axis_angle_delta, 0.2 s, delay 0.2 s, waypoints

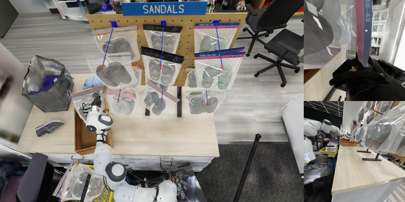R 908 208 245, 93 -26 -25, 24 -5 97, 38. Camera 10 -1 1447, 48 -12 -87, -35 -94 -6

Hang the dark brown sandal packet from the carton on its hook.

position: 0.0 0.0 -0.1; rotation: -0.06 1.00 0.08 0.7; gripper: 0.0
